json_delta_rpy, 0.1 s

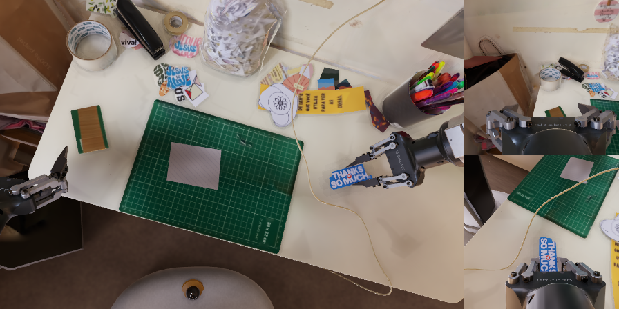R 397 -293 47, -12 48 -87, 97 25 0, 31. L 431 231 157, 82 -9 -56, -13 -99 -3, 102. Camera 303 2 700, 20 -11 -97, -2 -99 11

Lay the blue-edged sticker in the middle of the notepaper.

{"right": {"position": {"x": 1.9, "y": 8.9, "z": 0.3}, "rotation": {"roll": 0.0, "pitch": 0.0, "yaw": -1.7}, "grip": 0.20}}
